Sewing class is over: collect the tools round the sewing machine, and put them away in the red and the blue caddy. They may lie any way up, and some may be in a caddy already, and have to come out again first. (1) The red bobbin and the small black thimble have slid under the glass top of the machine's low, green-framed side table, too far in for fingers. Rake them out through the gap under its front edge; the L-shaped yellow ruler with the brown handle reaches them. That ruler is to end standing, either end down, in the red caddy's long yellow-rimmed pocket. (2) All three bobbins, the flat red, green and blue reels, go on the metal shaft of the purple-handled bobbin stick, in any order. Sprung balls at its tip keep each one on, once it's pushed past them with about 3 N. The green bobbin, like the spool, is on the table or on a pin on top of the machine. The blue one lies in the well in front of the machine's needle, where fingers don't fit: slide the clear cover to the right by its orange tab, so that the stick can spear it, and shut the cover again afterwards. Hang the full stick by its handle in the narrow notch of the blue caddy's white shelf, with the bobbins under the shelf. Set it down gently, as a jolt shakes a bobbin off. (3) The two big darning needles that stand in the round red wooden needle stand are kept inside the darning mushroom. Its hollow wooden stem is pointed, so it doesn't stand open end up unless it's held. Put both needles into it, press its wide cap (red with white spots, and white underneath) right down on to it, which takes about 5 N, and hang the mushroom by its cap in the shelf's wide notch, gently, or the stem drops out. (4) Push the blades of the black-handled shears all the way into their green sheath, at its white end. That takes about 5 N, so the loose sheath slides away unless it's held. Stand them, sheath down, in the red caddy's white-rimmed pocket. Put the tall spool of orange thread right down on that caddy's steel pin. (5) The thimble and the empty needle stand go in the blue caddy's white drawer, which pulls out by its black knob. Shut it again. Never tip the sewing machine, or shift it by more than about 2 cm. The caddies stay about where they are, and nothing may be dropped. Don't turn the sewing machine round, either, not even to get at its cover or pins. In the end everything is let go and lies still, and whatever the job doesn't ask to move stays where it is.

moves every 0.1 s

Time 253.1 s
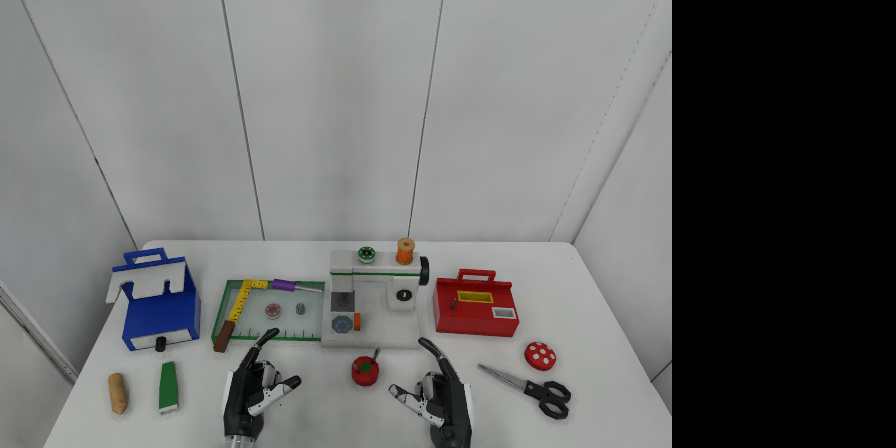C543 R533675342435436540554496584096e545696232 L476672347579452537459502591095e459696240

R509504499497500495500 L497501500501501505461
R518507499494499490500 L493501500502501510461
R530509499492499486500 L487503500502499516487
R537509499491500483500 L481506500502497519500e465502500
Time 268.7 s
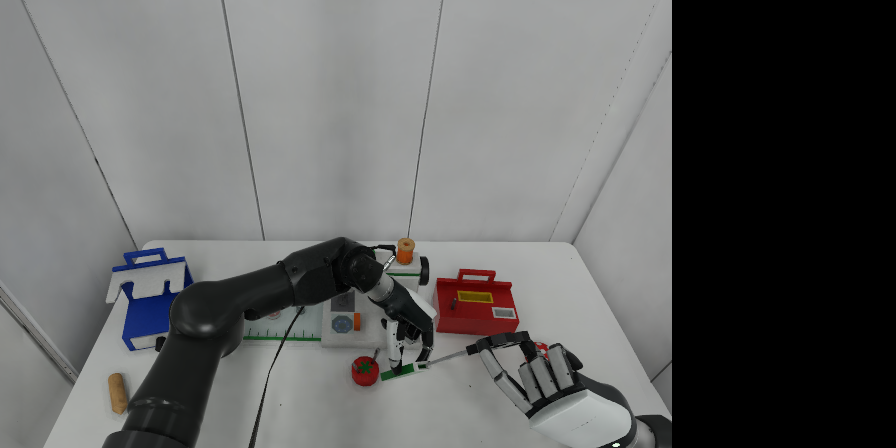C543 R557630325455525586415458468071e630645245 L530673341486573433583546532033e457618329

hold
hold
hold
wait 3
R497505500500501501490
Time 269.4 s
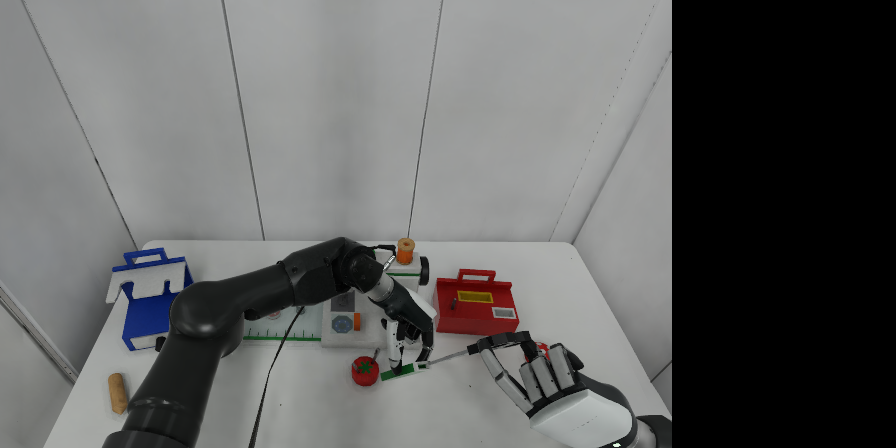C543 R558631325456525586415458469071e629646244 L530673341486573433583546532033e457618329

R494510500499502502490
R495508500
R495506501e488526497
R495506502e486528498
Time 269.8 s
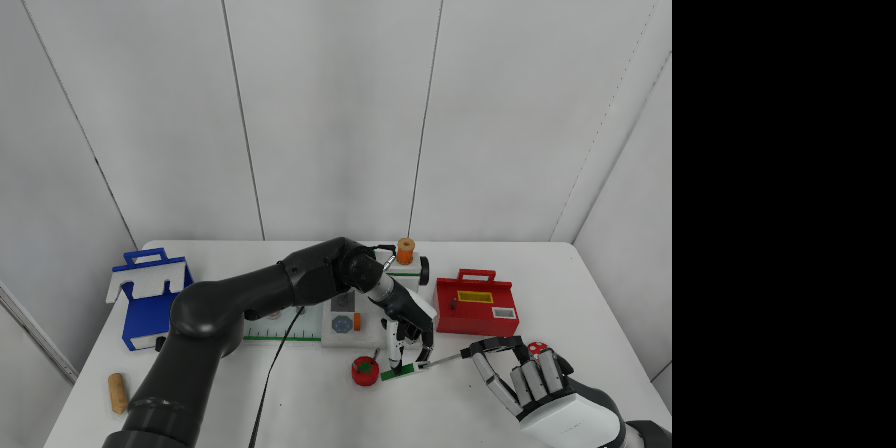C543 R556634325457526586415457470071e627652244 L530673341486573433583546532033e457618329

R497506504
R498504502
R498504502
R496505502
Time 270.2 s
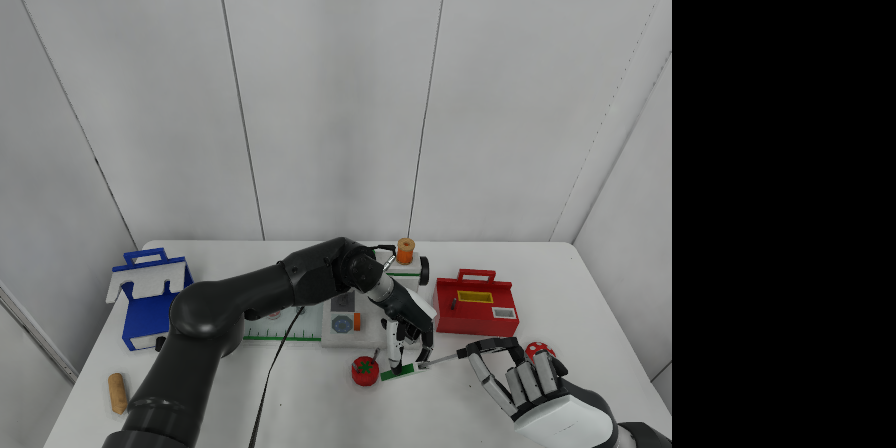C543 R555635326457525587415456471071e624657244 L530673341486573433583546532033e457618329

R495507502e491515501
R495507502e491515501
R498502501
hold
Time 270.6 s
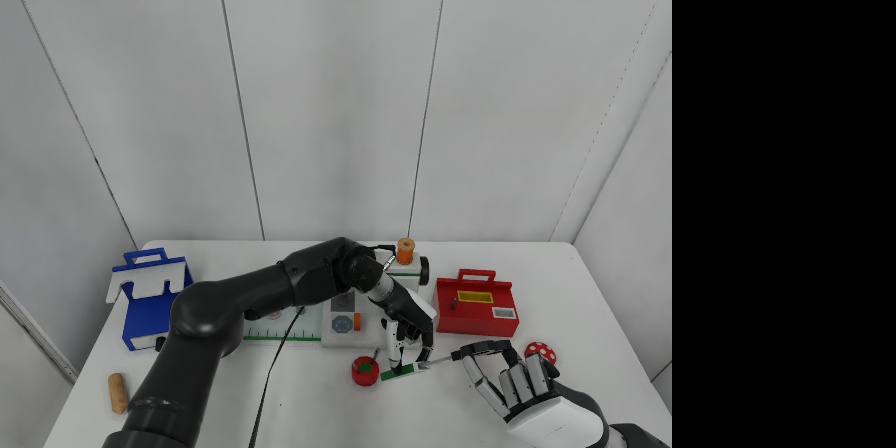C543 R554637326457526586415456471071e622661244 L530673341486573433583546532033e457618329

hold
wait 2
R494508502501499499490
R488517504
R485521507
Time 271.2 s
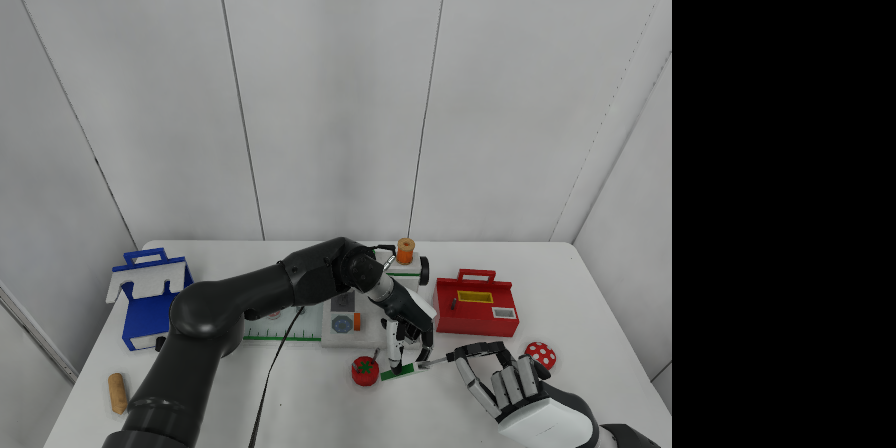C543 R552642328458526587414458471071e620664245 L530673341486573433583546532033e457618329

R484522506
R485520506e481523506
R487518505e482521505
R490514505
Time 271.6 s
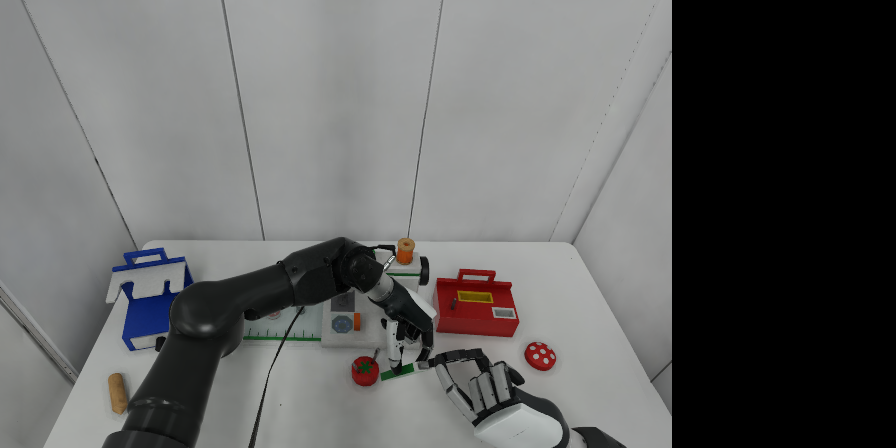C543 R547649330457525587415457471071e614671247 L530673341486573433583546532033e457618329

R491511504
R493510503
R493509503
R495507501
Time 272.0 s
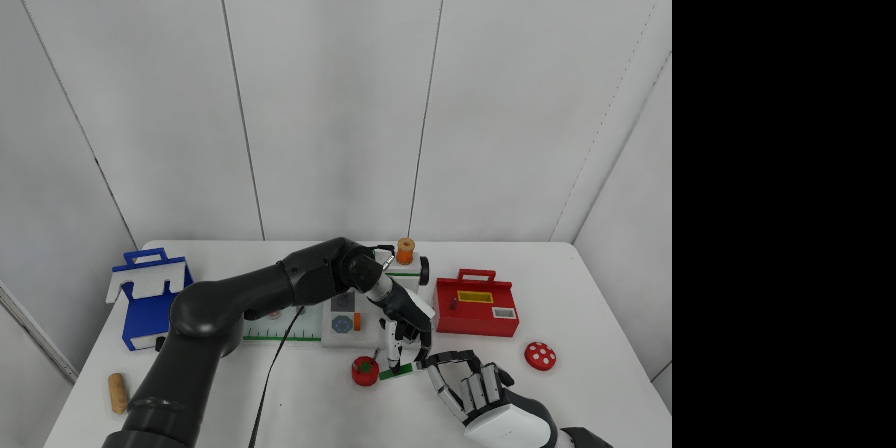C543 R545652331457525587415456471071e611674248 L530674341485573433582546533033e457618329

R495507501
R495508501
R494509502
R494509502
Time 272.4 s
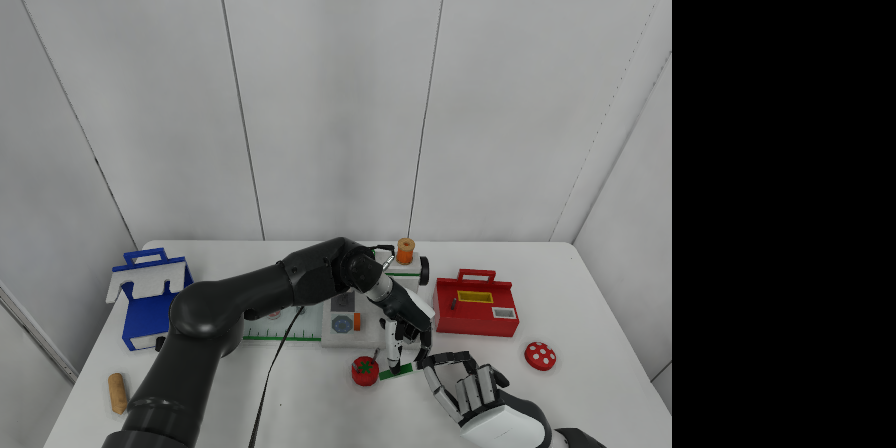C543 R543654332457525587415456471071e610676248 L530673341486573433582546533033e457618329

R496507501
R497505501
R497505500
R497504500
R498505500
R498505500
R498504500
R498504500
R498503499
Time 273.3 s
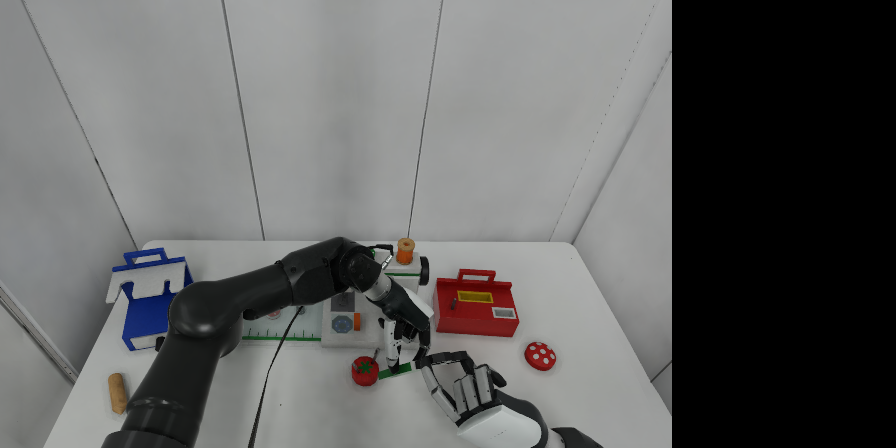C543 R543654332457524587415456470071e609676249 L529673342486573433582546533033e457618329

R498503499
R499502499
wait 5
R498503501
R497505501
R497505501
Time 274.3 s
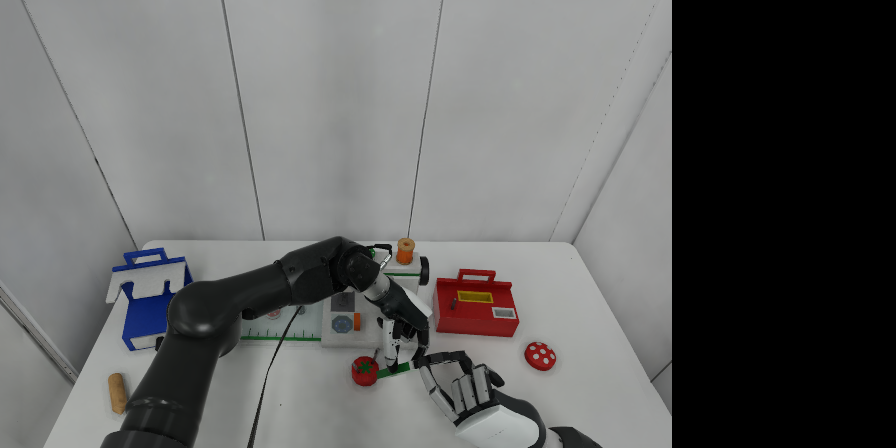C543 R542654332457524587415457470071e609677249 L528674342486573433582547533033e456618329

R499504501
R499504501 L502499499
R499504501 L502499499
R499503501 L502499499
R499503500 L502499499
R499503500 L502499499
R499503500 L502499499
R499503500 L502499499
R499503500
R499503500
R499503500
R499503500
R499503500 L501499500500500500529
R499503500 L501499500500500500529
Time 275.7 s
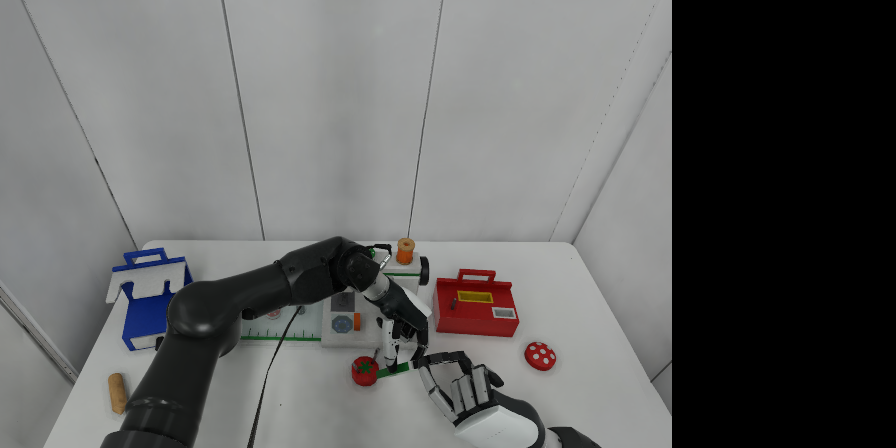C543 R541657332457526586415458470071e608677249 L530672342487573432583545533040e456618329

R499503500 L501499500500501500516
R504492502502501503490 L492509503502501504506
R505489502503502503490 L490510503501499504500
R503493502502501502490 L492508503
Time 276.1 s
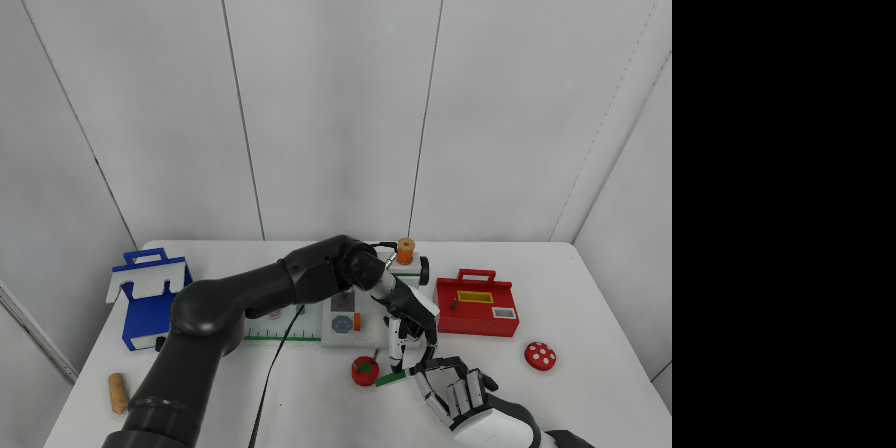C543 R541658332457527586414457471071e608677249 L531671341487573433584545532048e458617329

R501495501 L495505502
R501497500 L497503502
R501498500 L499501501
L500495506
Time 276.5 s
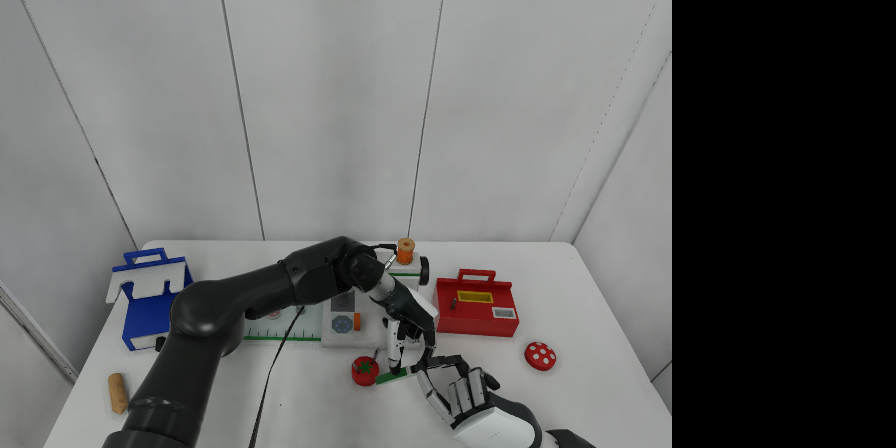C543 R542658332457526586415457471071e608677249 L531672341486573433583546532048e458617329

L502489511
L504485515
L506483514
R511496510498502497490 L496489510505503498492
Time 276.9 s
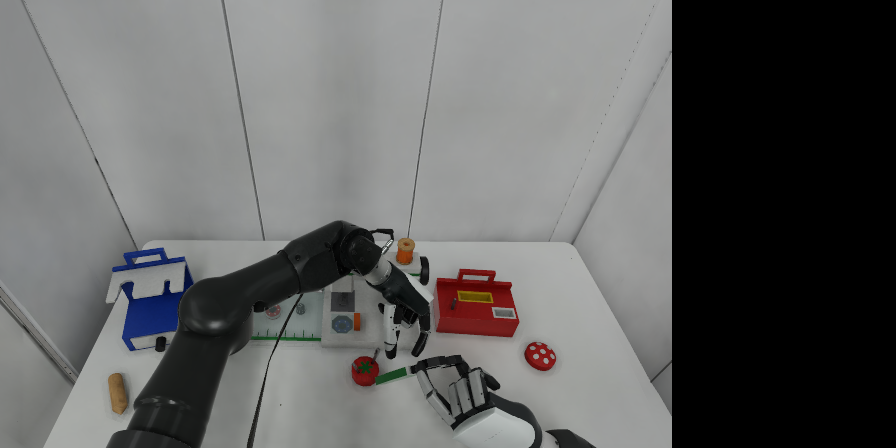C543 R542657332457526586415457470071e609676249 L529669347485574434582546533048e460615328

R521492520495505494490 L484497508510505497492
R518493517496504494490 L485500503507504498500
R518493517497504494490 L478500506507503498500
R522493521495504492490 L475502507510504498500
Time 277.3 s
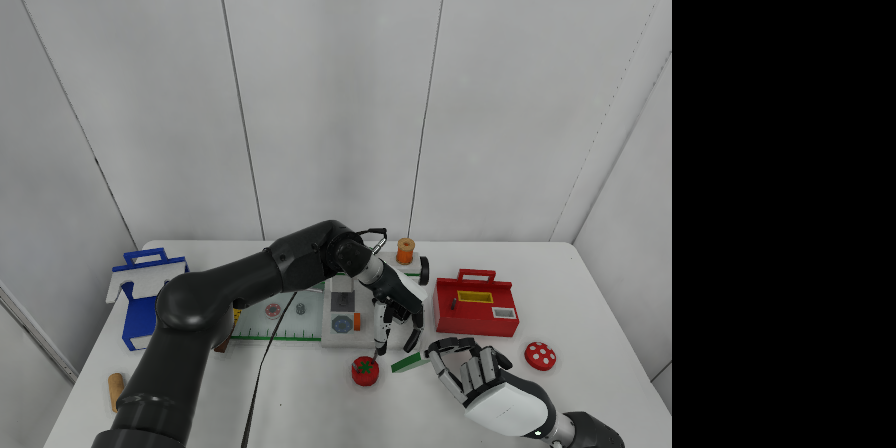C543 R548654339462534586411461477071e614671252 L524668348483581444586540532048e452614329

R528491525495505491490 L472502505511506497500
R530490527495506491490 L470503505511506497500
R529493527494506491490 L469503505511505498500
R529494527494506490490 L469503505511505498500
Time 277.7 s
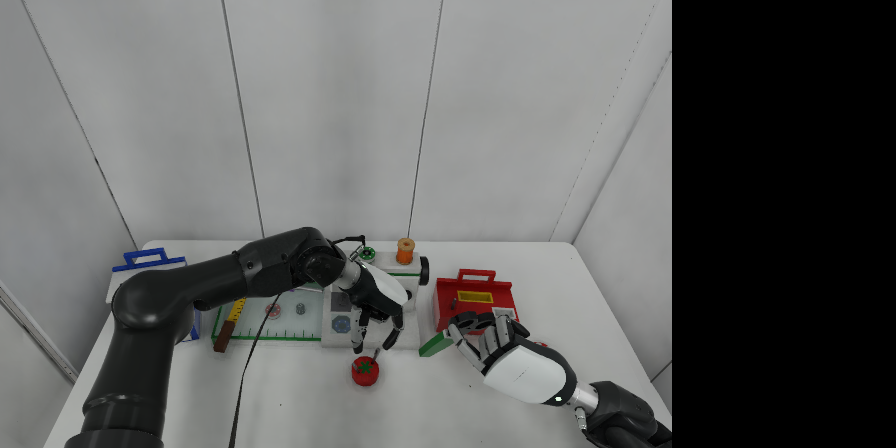C543 R559651349472544585406469486071e620662258 L514670350482590460590532531048e440612329

R530495527495506490490 L469503505511506498500
R530495528495506491490 L469504505510506497500
R530497527494506491490e515465516 L470505504510505497500
R530499527494506491490e514462517 L469506504511505498500
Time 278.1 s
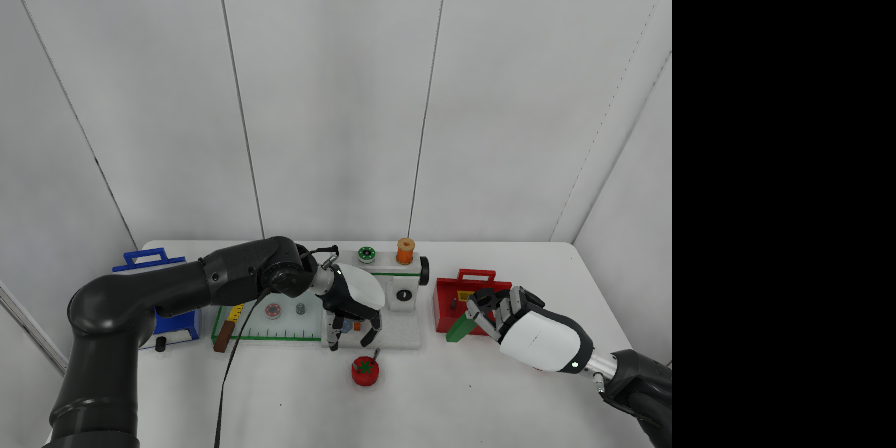C543 R569650359483553583402479494071e624652264 L504672353481596477593525527048e428612326

R531501527494506489490 L469506504511505498500
R529501527494506490490 L470506503510505497500e467508489
R529502526494505491490 L470506503510505497500e467509488
R530503527494506491490e503472519 L470508503509505497500
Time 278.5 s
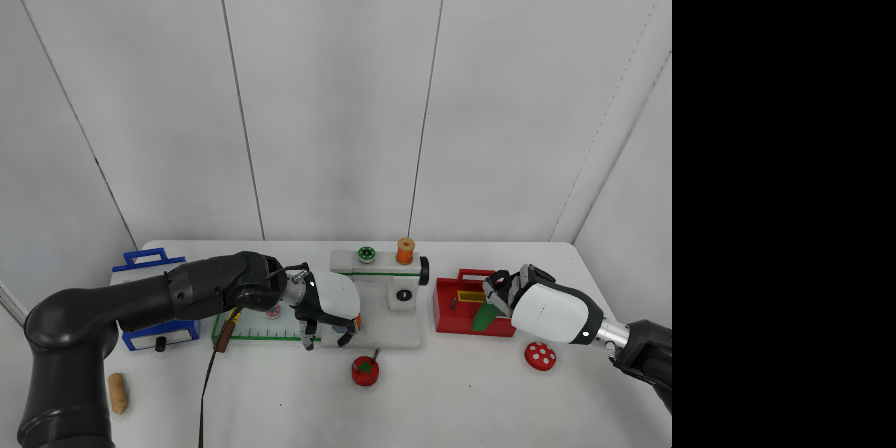C543 R580651369496561579400490502071e626643271 L493675354482598495596519522048e416614322

R530503527494506491490e503470519 L471507503510505497500
R529504525494506491490 L467508504512505497500
R526505525495505492490 L463509504514507496500
R517504516497503495490 L472507502508504497500
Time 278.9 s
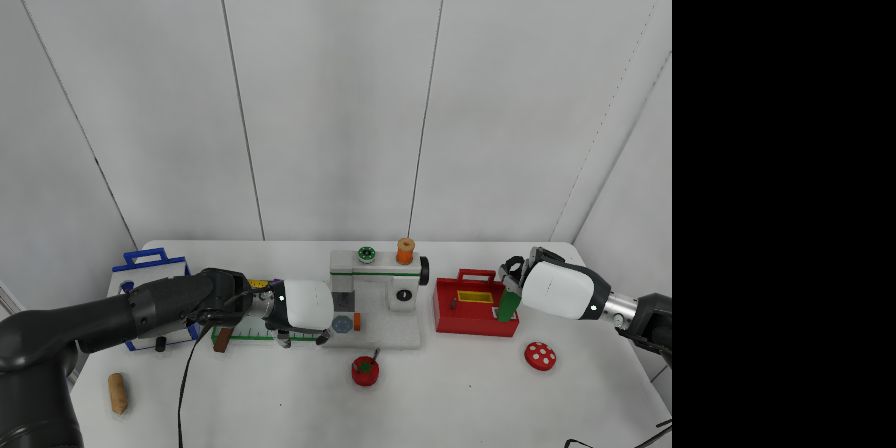C543 R591652378508565575400501510071e626635277 L482678357486598515598512515048e405617316

R507501508e501484507 L470509502508503497500e476495484
R501502501e503483502 L467509505513506497500e474493481
R503504499499500497490 L474506501509505498500
R504501500 L470508504509503498500
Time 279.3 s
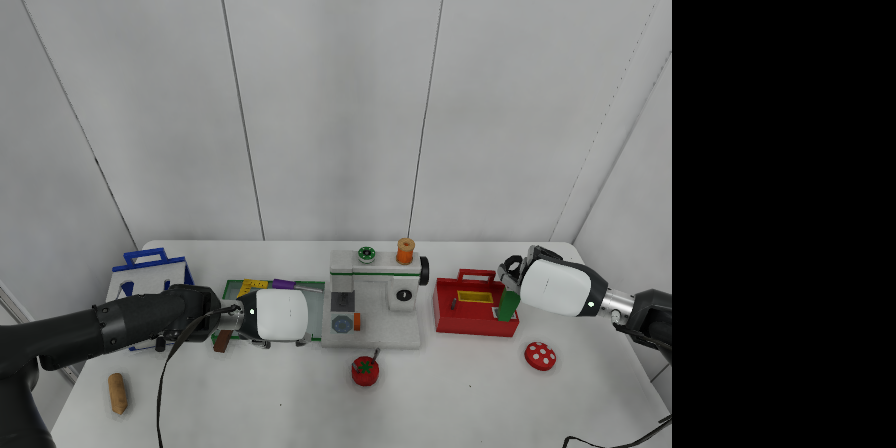C543 R590653379508566574400502509071e626631279 L473680358491595531599507508048e397616310

R503501500 L467510507512505498500
R503501500 L470511504508503498500e485495486
R503501500e502489500 L468513505509502498500e486494486
R502501500e502488500 L465511510515505498500
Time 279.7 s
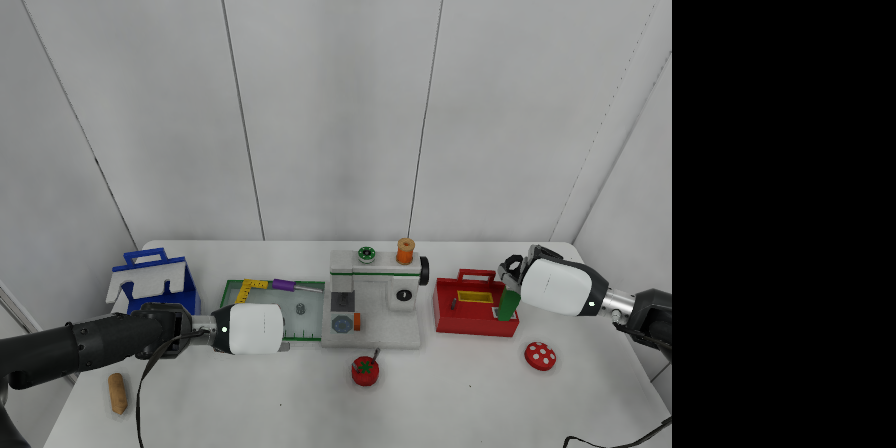C543 R590653379508566574400502509071e626630279 L463685360497589546600503499048e391617305

R502501500 L472506508511503497500
L468512505509502498500
L466515505512505498500
L470514504509503498500e492508490
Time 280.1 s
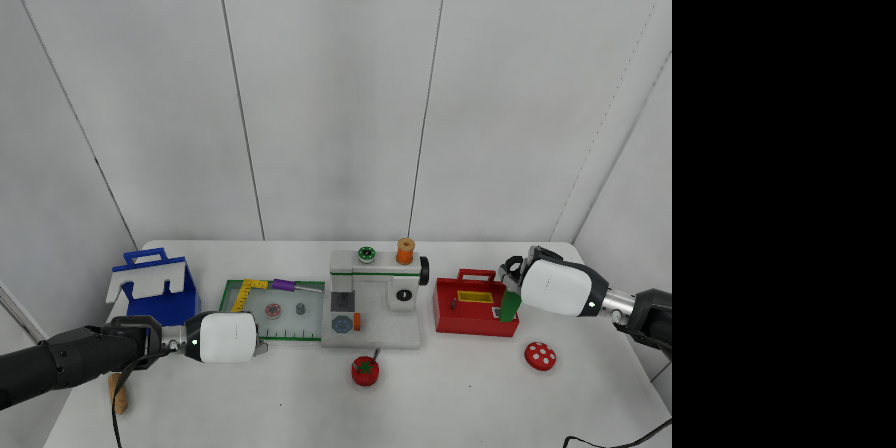C543 R590653379509567574400503509071e627628279 L452687363505579561600500492048e386620300

Re501490501 L471516503507502498500
Re501490501 L475513504509504499500
L477512505508503499500
L480512503506502499500
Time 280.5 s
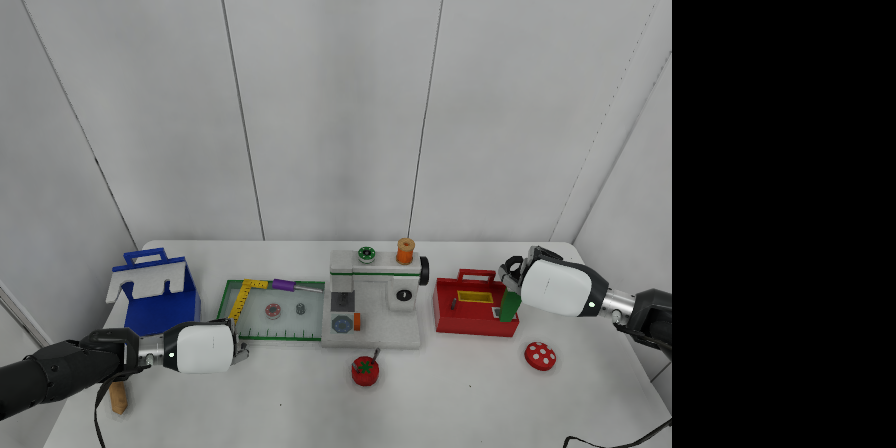C543 R591653379509567574400503509071e627626280 L444692364510572569599500486048e385624297

L488507502503501499500
L491506501503500499500
L492504502504501499500
L491506501503502499500
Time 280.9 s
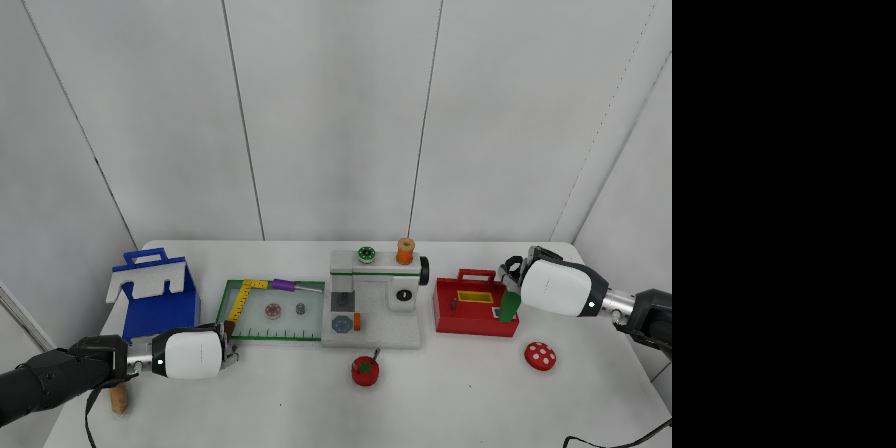C543 R590653379509567574400503509071e627626280 L439694364511568572599500485047e384626296

Re500493501 L492505502503502499500
Re500492501 L494504503503501499500
L495504503504501499500
L495504502504502499500e499513495
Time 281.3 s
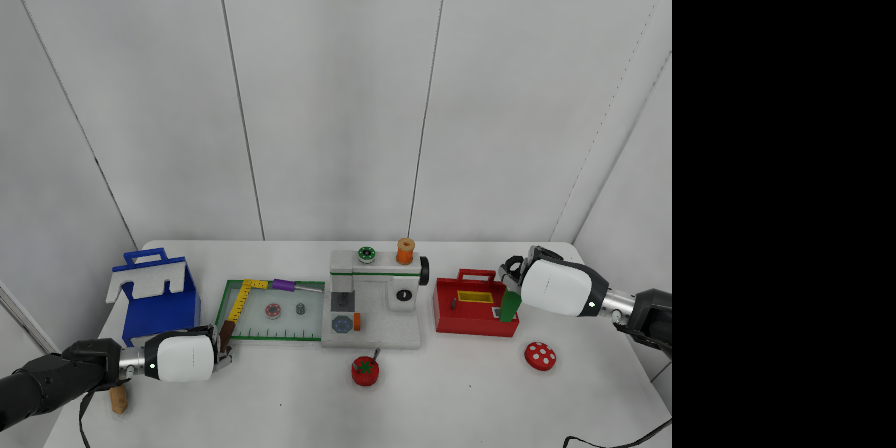C543 R591653379509567574400503509071e627624280 L436695365513565575598500482047e384629296

L497503501e499510496
L499502500
L501502499
hold
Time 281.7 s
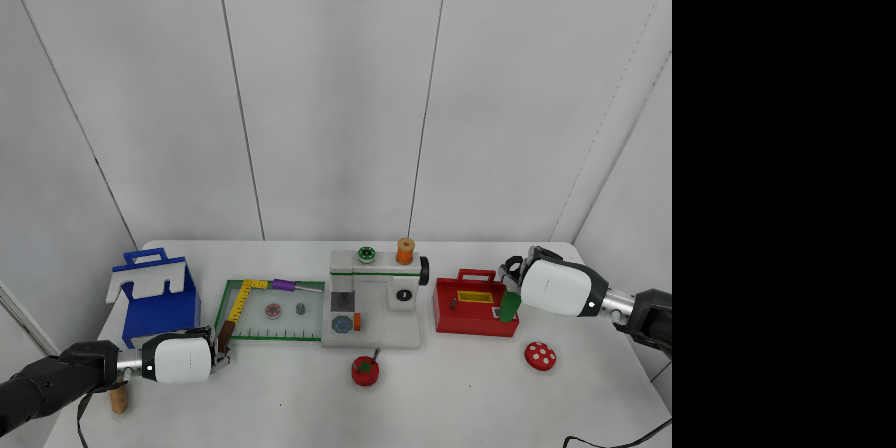C543 R591653379509567574400503509071e627624280 L435696365514564576598500482047e384631295

L502499501
L502499501
hold
hold
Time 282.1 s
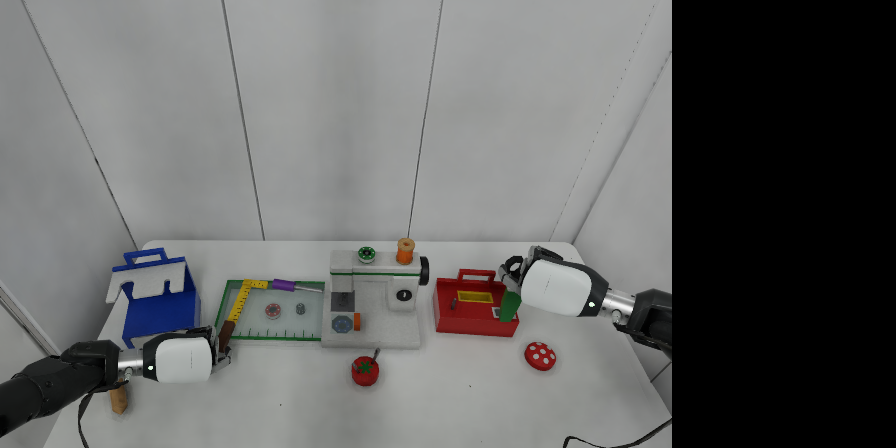C543 R591653379509567574400503509071e627624280 L436696365514564576598500482047e384631295

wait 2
R503499504501501501490
R505499508503501502490
R506502510
R503506508
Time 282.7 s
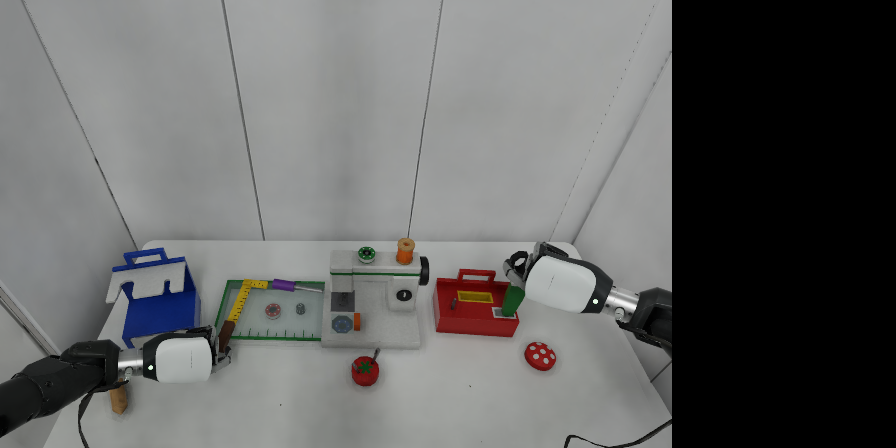C543 R594653382509565576401501511071e626625281 L436696365514564576598500482047e384631295

R501506505
R499506501
R498508499
R497510499
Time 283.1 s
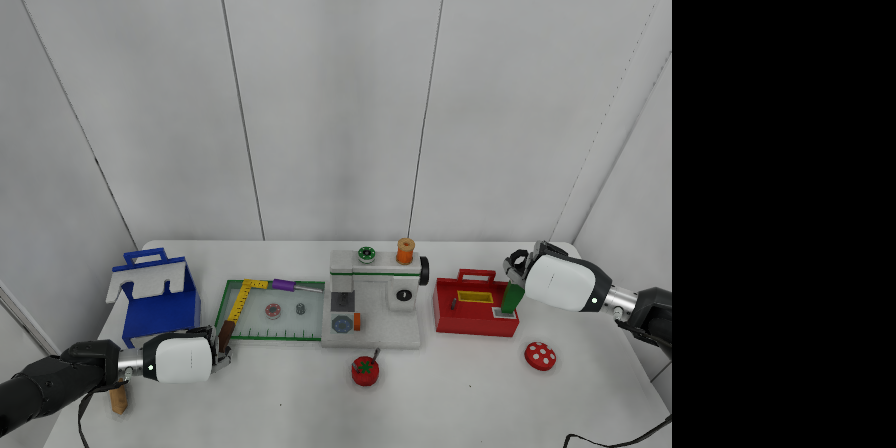C543 R594654383509564576401501511071e626626282 L436696365514564576598500482047e384631295

R497512498
R498511498
R498509498
R498508498
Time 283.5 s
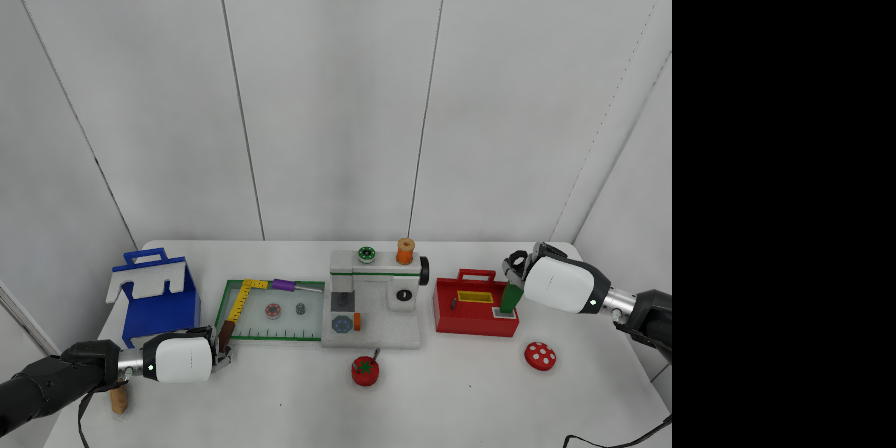C543 R594654383509563577401500511071e625627282 L436696365514564576598500482047e384631295

R498508498
R498508498
R498508498
R498507499
R499506499
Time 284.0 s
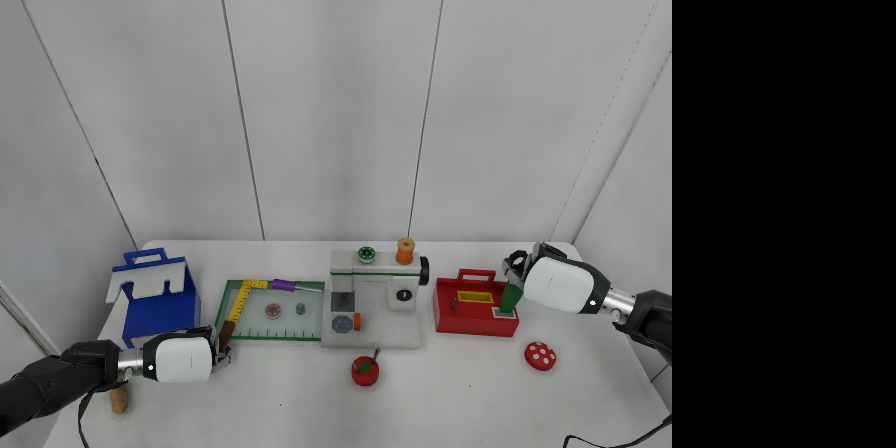C543 R594654383509562578401500511071e625627282 L436696365514564576598500482047e384631295

R499506499
R499506499
R499505499
R499505499
R499505498
R499505498
R500504499
R500505499
R500505499
R500504499
R500504499
R499504498
R499504498
R500504499
R501494499
R501485499498501499490
R500486497
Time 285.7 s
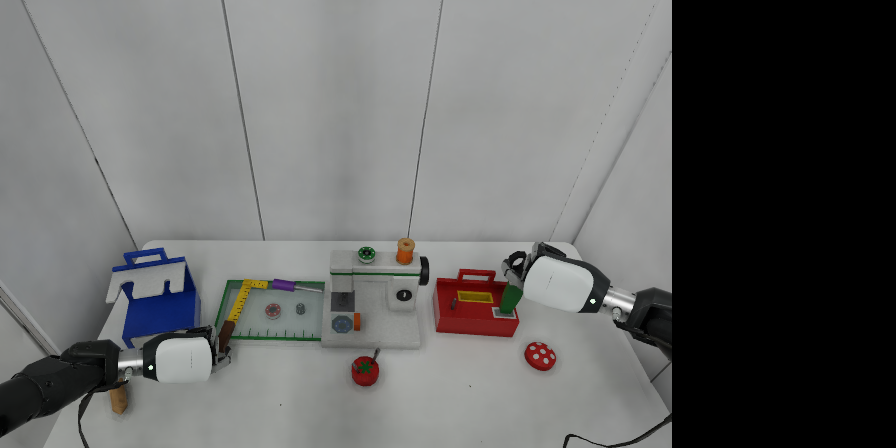C543 R593654382509565575401501511071e626626282 L436696365514564576598500482047e384631295

R497487496
R497486496503501501490
R498484496504501502490
R498484497504501502490
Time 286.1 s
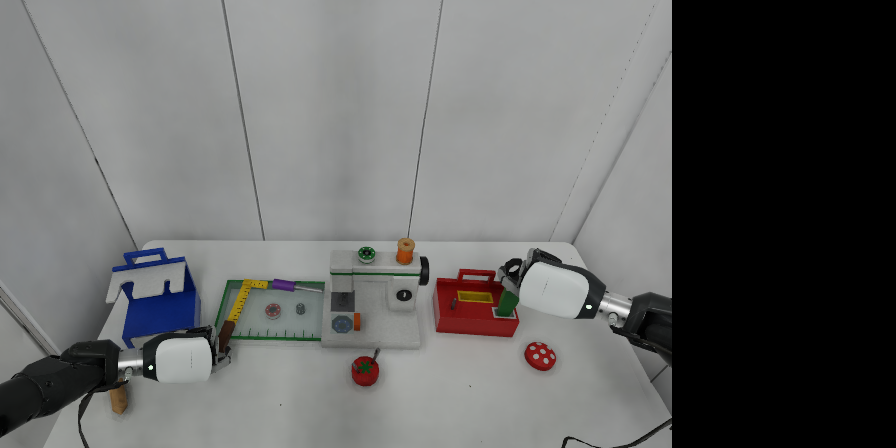C543 R591656379510567574401503511071e627625280 L436696365514564576598500482047e384631295

R499485499504501501490
R500484502504500501490
R502483503504500502490
R503483504504501502490
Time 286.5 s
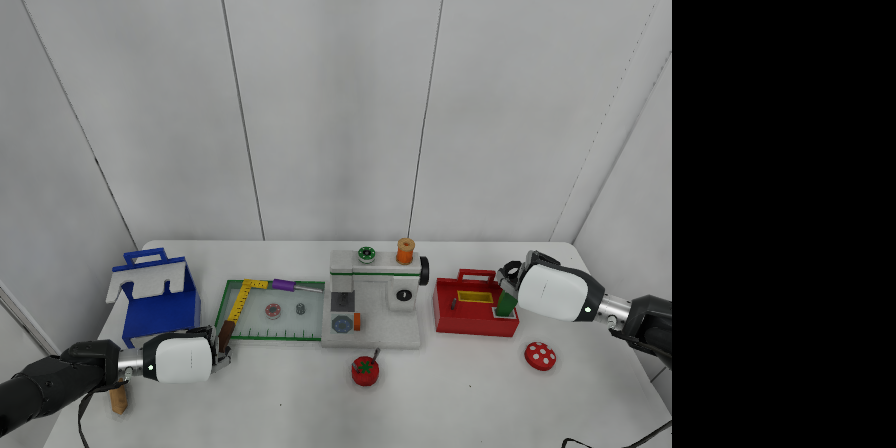C543 R590656379510567574401503510071e627625280 L436696365514564576598500482047e384631295

R502483504504501501490
R502483504504501501490
R503486503503501501490
R502490502
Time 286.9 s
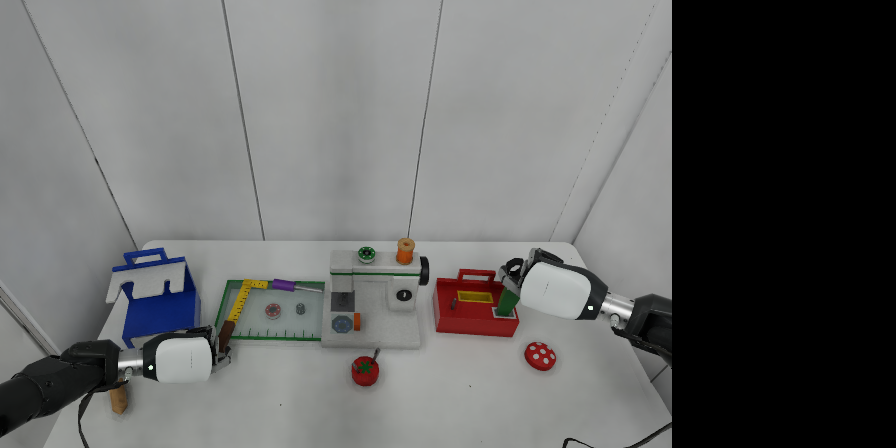C543 R591654379510566575401502511071e627625279 L436696365514564576598500482047e384631295

R501493502
R500496501
R500497501
hold
